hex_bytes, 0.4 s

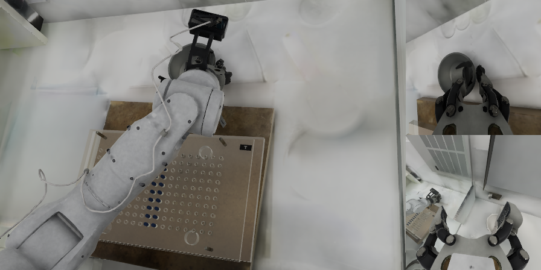R 282 297 276, -27 32 91, 96 3 27, 120. L -199 722 449, -2 68 73, 92 30 -25, 10. Camera 759, -27 89 36, 96 29 0

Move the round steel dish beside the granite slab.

8008008008008008000007F188B80D800800800FFF
